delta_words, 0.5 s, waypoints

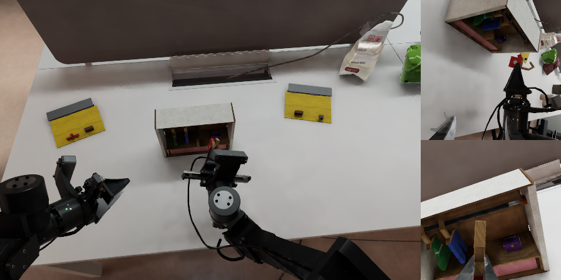R 4 612 325, -13 10 99, 92 38 8, 7. L -194 543 202, 56 54 63, 51 -82 24, 40. Camera 748, 0 86 51, 100 0 0

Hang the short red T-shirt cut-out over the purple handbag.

R left 13 down 25 away 30 tipnear 1 ccw 2 tipright 23 close 7 L left 44 down 21 near 11 tipaway 17 cw 8 tipleft 38 open 1
